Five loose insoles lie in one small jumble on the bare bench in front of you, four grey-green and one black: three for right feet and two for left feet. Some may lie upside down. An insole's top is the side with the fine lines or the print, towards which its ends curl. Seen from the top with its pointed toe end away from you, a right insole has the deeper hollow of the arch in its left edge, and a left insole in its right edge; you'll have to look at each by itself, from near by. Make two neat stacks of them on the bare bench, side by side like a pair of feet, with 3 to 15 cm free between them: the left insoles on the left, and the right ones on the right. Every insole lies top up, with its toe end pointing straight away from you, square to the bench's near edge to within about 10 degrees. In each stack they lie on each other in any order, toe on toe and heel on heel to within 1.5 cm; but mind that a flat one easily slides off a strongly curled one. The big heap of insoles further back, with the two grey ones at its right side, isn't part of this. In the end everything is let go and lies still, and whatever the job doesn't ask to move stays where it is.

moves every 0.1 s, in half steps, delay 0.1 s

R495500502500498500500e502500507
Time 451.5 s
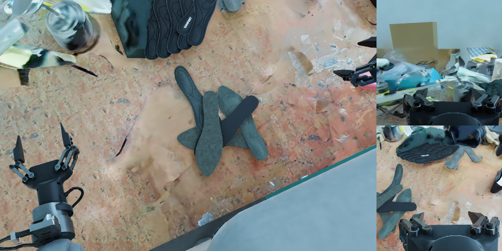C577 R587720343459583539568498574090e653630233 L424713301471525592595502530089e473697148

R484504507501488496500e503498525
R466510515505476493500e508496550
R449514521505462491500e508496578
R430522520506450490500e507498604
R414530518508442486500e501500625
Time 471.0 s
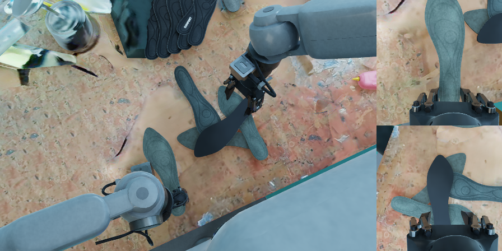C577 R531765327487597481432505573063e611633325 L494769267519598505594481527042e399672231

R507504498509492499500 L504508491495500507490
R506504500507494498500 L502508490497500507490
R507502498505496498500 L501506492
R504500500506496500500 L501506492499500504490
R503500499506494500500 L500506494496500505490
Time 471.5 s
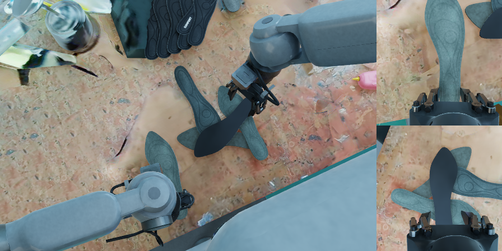C577 R534766327489599487429502570063e612633324 L495770265513599502595486527042e402675235

R505502498507494498500 L503508493496500505490
R504502500507496498500 L502508494498500506490
R503502497504496500500 L501508492497500507490e510494530
R504502500504494500500 L501506492497500507490e510490534
R506502500506494500500 L497504497498500506490
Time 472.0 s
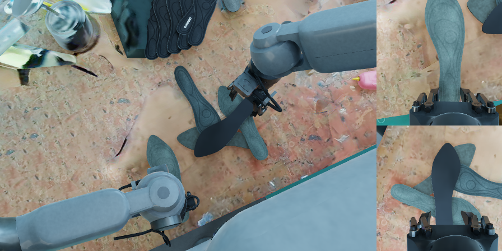C577 R535767327491599492426499567063e612633324 L497772263509600499596492528042e405676239

R506502500507494498500 L497506497498500506490
R507502498507496498500 L499506497498500506490
R503502499506496500500 L502506494498500506490e513490533
L500504494e509488527
L495502502
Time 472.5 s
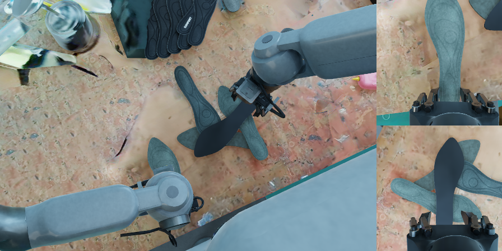C577 R537768328492600497423496563063e612633324 L497773262505600497596496528042e407675244

L495502502
L496502500
hold
hold
L497500503
L497500503
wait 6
L501520498
L503540499
L505540493
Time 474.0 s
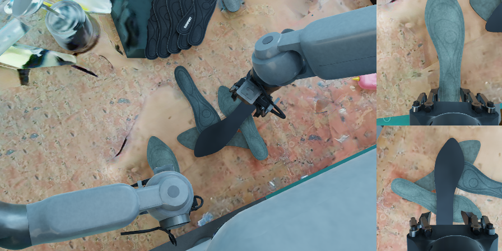C577 R537768327492600497423495563063e612632324 L497775262504600498596496528042e408675246

L504530495497502501490
L503520497e508498514
L503514497e506496513
L500508500
L502506501
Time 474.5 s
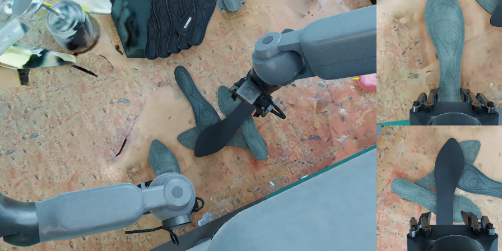C577 R537768327492600497423495563063e612632324 L497781262504600497596497527042e410676247

L503502499499500497525
L503502497499500497525
L501500498500500500521
L502500501500500500505
hold
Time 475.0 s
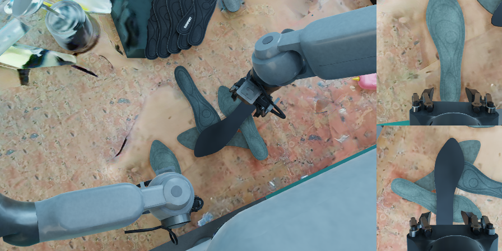C577 R537768327492600497423495563063e612632324 L497782262504600497596497527066e410676247

hold
L504500500
L504482500
L503464499
L504436501
L504420501e485460516
L506412502e485452522
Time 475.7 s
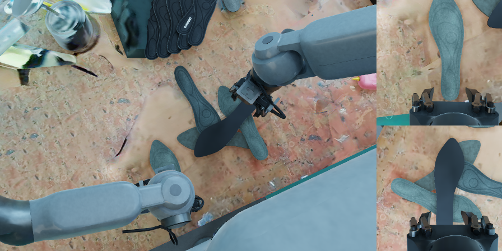C577 R537768327492600497423495563063e612632324 L497773261504600496596498528066e408673248

L503414503
L504448501
L504482501
hold
hold
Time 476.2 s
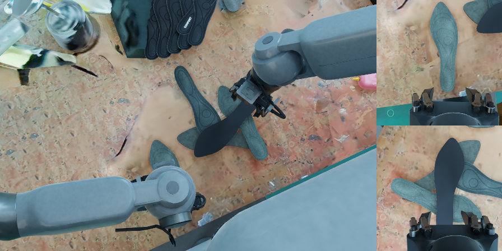C577 R537768327492600497423495563063e612633324 L497760262504600497596497527066e406666251

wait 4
R495510496498500499500
R491520490497500497500
R488526487495500496500
R486526486
R485526488496498499500
R490528488493498497500
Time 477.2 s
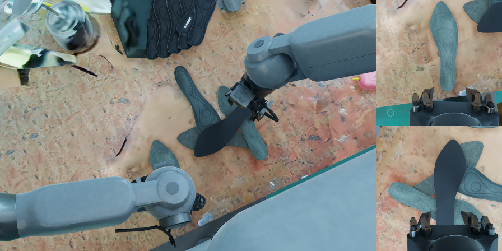C577 R535772325494600495423498563063e607635327 L497760262504600496596497527066e406666251

R491530490491500495500
R496526494493500495500
R496520494493498495500
R498518493491500495500
R497514497493500497500
